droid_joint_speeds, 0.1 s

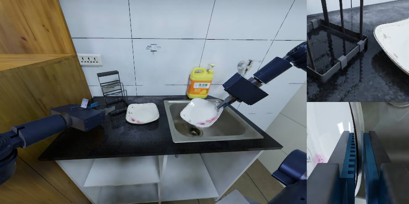R joints 79 73 43 92 28 73 -31, 419 -517 276, 35 35 -87, -37 -80 -47, 5. L joints -32 70 31 -111 -14 35 -114, 601 28 299, 72 -64 -27, -67 -75 1, 92. Torso joints 267. Base. Head -23 31. Camera 143 -29 572, 79 -33 -52, -38 -92 1

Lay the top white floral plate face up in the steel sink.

[0.00, 0.09, 0.00, 0.10, -0.04, -0.11, 0.00, 1.00, 0.00, 0.00, 0.00, 0.00, 0.00, 0.00, 0.00, 0.00, 0.000, 0.000, 0.000, 0.00, 0.00, 0.00]
